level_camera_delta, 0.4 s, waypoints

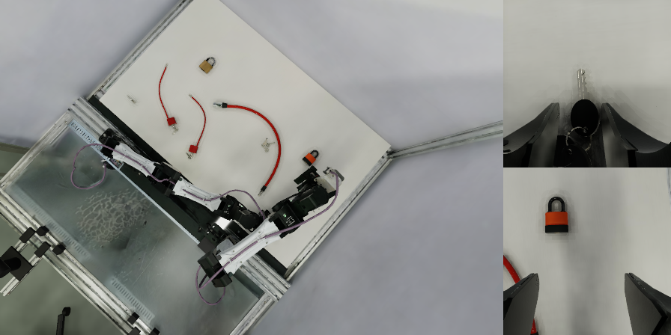R 225 1013 34, 57 62 55, 70 0 -72, 64. L 97 1253 -142, 83 39 -40, -54 34 -77, 31. Camera 1277, 0 100 8, 100 0 0

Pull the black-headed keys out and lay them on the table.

R501498500500500499501 L444433537489482541501
